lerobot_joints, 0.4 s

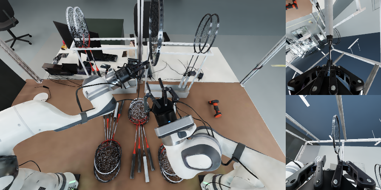R joints 44 -28 22 -129 -132 123 124, 312 -41 765, 77 35 53, 31 -94 17, 46. L joints -13 1 -31 -103 -141 144 -10, 528 -22 678, 42 -87 27, 73 50 46, 7. Camera 6 8 1116, 58 -2 -81, 1 -100 3
{"right_j1.pos": 44.0, "right_j2.pos": -27.7, "right_j3.pos": 21.6, "right_j4.pos": -128.8, "right_j5.pos": -132.0, "right_j6.pos": 122.5, "right_j7.pos": 123.5, "right_grip.pos": 53, "left_j1.pos": -13.3, "left_j2.pos": 0.8, "left_j3.pos": -30.5, "left_j4.pos": -102.5, "left_j5.pos": -141.1, "left_j6.pos": 144.4, "left_j7.pos": -9.8, "left_grip.pos": 8}

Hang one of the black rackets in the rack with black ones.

{"right_j1.pos": 44.0, "right_j2.pos": -27.7, "right_j3.pos": 21.6, "right_j4.pos": -128.8, "right_j5.pos": -132.0, "right_j6.pos": 122.5, "right_j7.pos": 123.5, "right_grip.pos": 52, "left_j1.pos": -13.2, "left_j2.pos": -1.5, "left_j3.pos": -30.4, "left_j4.pos": -105.9, "left_j5.pos": -143.9, "left_j6.pos": 143.9, "left_j7.pos": -6.0, "left_grip.pos": 0}
